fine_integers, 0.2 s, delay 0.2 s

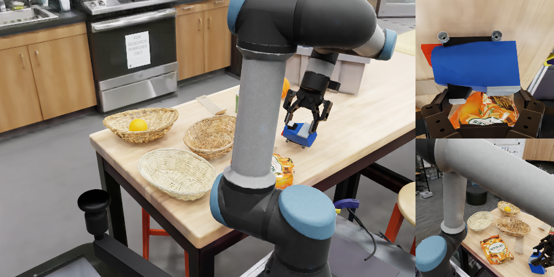R 249 -349 86, -5 49 -87, -100 -6 2, 69. Camera -331 629 701, 60 -61 -51, -71 -70 0
24874,-34870,8627,-19982,18879,5494,6912

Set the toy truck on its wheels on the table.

25382,-37123,8569,-17976,15548,9117,2927
